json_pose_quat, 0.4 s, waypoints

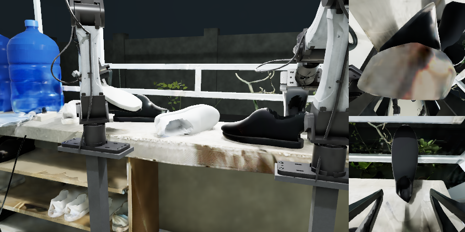R 406 -269 162, 86 1 -51, 2 -100 1, 95. L 254 442 150, 16 -29 -94, 97 -15 21, 53. Camera -623 -182 241, 92 35 -18, 35 -94 0
{"right": {"position": [0.406, -0.269, 0.162], "rotation": [0.000, -0.869, -0.012, -0.494], "gripper": 0.095}, "left": {"position": [0.254, 0.442, 0.150], "rotation": [0.167, 0.756, 0.632, -0.031], "gripper": 0.053}}

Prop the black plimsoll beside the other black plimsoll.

{"right": {"position": [0.374, -0.239, 0.202], "rotation": [0.198, -0.865, 0.073, -0.455]}, "left": {"position": [0.259, 0.412, 0.170], "rotation": [0.210, 0.844, 0.486, 0.092], "gripper": 0.011}}
